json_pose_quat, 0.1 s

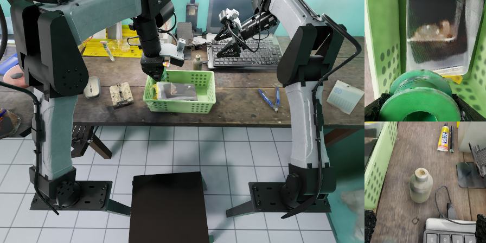R 511 -141 128, 3 79 -62, 100 0 5, 91. L 383 81 113, 2 -7 -100, -100 2 -2, 55. Camera -79 -7 551, 52 1 -86, 1 -100 0
{"right": {"position": [0.511, -0.141, 0.128], "rotation": [0.294, -0.626, -0.645, -0.325], "gripper": 0.091}, "left": {"position": [0.383, 0.081, 0.113], "rotation": [0.020, 0.700, -0.713, 0.032], "gripper": 0.055}}

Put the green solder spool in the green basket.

{"right": {"position": [0.507, -0.143, 0.107], "rotation": [0.329, -0.631, -0.627, -0.317], "gripper": 0.092}, "left": {"position": [0.376, 0.081, 0.119], "rotation": [0.033, 0.697, -0.716, 0.025], "gripper": 0.014}}
